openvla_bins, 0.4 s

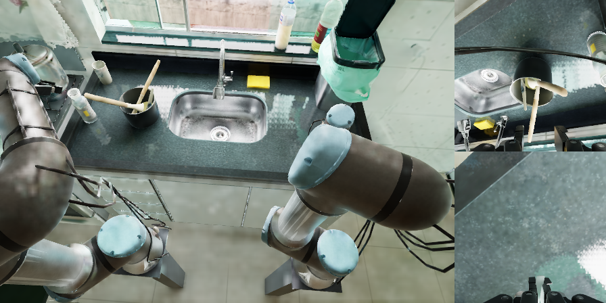R 407 -27 1069, 24 25 94, -75 -57 34, 7. L -542 -201 831, 46 -6 88, -81 -43 40, 36. Camera 968, 2 -52 -85

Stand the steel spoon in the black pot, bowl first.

78 109 109 130 116 159 0 128 128 128 128 128 128 106
